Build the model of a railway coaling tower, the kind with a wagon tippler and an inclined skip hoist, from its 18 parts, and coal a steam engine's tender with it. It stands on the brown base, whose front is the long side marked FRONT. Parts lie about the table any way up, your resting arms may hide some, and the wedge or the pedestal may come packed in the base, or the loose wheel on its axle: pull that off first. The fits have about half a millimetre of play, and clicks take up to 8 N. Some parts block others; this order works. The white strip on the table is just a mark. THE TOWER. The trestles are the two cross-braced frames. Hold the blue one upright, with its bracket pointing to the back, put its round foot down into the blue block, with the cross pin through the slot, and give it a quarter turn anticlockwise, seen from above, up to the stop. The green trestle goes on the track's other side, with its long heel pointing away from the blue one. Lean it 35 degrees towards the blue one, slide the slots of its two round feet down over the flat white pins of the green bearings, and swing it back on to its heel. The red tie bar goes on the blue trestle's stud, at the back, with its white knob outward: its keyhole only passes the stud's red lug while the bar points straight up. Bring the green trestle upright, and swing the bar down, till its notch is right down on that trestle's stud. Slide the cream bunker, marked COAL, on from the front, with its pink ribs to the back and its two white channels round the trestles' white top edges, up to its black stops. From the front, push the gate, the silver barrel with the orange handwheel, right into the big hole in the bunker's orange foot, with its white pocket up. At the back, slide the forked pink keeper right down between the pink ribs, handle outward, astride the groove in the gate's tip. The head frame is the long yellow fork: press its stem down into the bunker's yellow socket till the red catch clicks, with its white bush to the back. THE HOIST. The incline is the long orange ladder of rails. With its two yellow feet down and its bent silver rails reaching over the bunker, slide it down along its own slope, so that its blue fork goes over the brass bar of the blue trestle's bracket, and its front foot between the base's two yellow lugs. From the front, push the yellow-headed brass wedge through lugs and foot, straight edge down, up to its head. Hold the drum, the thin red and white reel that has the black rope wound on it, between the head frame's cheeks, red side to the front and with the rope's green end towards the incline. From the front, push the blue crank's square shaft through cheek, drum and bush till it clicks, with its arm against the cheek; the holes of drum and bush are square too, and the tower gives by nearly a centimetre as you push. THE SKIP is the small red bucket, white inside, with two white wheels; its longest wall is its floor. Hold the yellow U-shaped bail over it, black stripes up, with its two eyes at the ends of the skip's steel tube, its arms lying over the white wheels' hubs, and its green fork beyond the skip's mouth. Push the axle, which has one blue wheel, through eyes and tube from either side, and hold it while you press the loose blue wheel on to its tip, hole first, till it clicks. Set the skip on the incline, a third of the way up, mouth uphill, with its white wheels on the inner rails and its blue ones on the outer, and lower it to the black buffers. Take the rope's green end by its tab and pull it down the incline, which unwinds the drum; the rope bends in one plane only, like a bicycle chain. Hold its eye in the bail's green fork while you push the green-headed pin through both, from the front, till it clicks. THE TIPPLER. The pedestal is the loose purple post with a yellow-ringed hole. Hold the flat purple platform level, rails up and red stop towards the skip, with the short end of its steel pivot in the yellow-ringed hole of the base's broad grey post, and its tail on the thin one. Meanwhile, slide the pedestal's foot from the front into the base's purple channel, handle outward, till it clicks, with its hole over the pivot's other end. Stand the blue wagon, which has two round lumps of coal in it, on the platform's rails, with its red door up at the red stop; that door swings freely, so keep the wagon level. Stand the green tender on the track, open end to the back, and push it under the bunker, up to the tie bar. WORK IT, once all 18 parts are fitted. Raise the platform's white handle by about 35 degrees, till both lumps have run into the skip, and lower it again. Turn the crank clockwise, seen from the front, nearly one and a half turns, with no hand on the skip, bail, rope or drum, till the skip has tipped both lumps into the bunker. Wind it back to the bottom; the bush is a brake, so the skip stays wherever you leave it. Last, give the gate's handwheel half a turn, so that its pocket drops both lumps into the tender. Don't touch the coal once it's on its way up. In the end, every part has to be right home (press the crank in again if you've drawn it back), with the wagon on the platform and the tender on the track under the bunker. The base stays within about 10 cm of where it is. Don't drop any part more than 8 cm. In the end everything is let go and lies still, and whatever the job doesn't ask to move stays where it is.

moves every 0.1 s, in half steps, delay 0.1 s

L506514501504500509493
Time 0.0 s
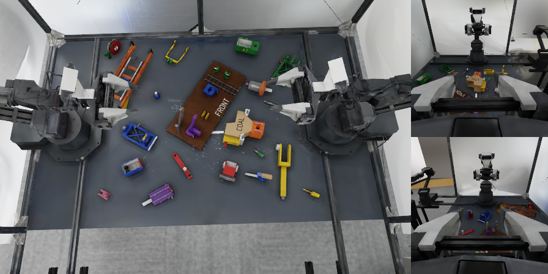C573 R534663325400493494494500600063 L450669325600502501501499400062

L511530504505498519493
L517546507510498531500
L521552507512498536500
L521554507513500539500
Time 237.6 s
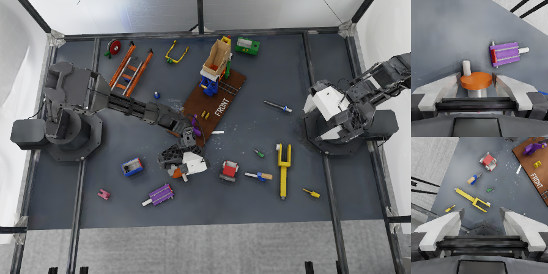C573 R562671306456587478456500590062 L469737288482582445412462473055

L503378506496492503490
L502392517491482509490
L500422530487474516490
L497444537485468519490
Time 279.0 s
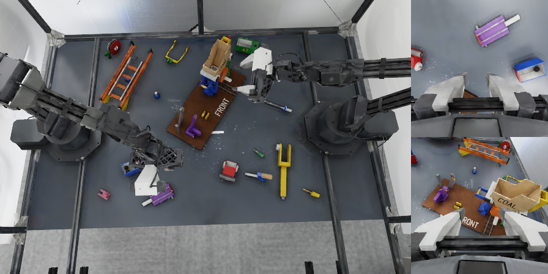C573 R517694355418554520513484598061 L462716290511599487401511500034

R533454461482490483500
R546450459481492480500
R554450464479496479500
R566454473482502479500
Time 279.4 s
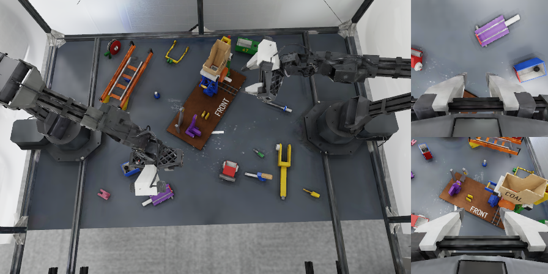C573 R524687349425565510508494600061 L462716290511599487401511500034

R573460479486506476500
R555470487492506482500
R557474493494510483500
R565474495493512480500
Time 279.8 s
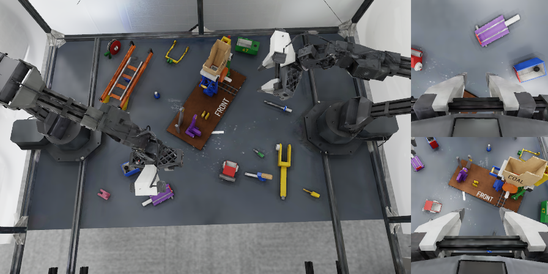C573 R535680347434574508512500599061 L462716290511599487401511500034

R564474497495512481500
R564476499496514482500
R563478503497516485500
R558482503497516485500
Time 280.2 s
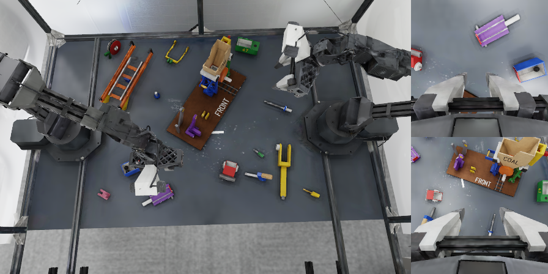C573 R546676346443581511520501598061 L462716290511599487401511500034

R549486502498514487500
R533490502499510490500
R527492501499508493500
R523496504498508495500
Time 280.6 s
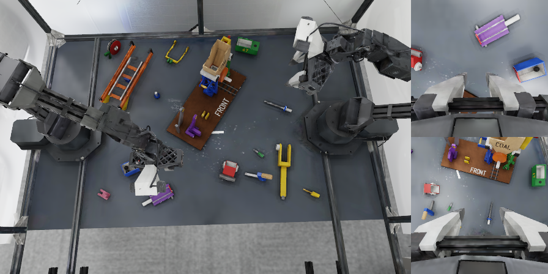C573 R553673346448584514526500596061 L462716290511599487401511500034

R521496503498508495500
R520496502498508495500
R517496503498508495500
R515498502498506495500
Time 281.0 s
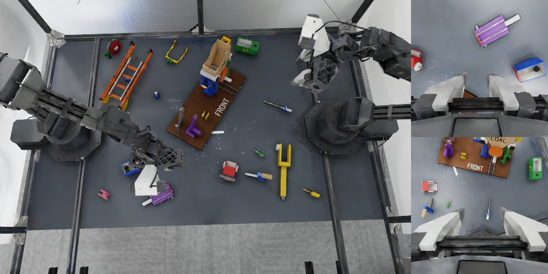C573 R557672347451586516530500595061 L462716290511599487401511500034

R516498500498506495500
R513498501498506495500
R506500501
hold
